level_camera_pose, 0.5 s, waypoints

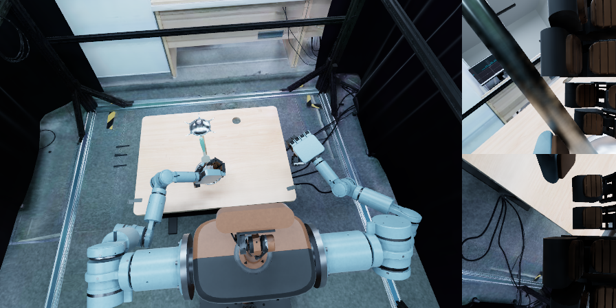R 274 1075 632, 7 97 22, 12 21 -97, 15, tips -73 -80 101, -70 -103 106, -49 -116 106, -14 -82 62, 5 -92 53. L -131 1155 619, -26 0 97, 93 27 25, 16, tips -73 82 101, -71 113 107, -43 108 98, -12 83 62, 8 91 53. Camera 1238, -2 87 50, 100 2 0
R569769408507597522512521403015t500500500i500500500m500500500r500500500l500500500 L467789405474500597593527525016t500500500i500500500m500500500r500500500l500500500

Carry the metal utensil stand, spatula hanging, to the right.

R569769408507597522513521403016 L467781405475499597593527525007t499501500
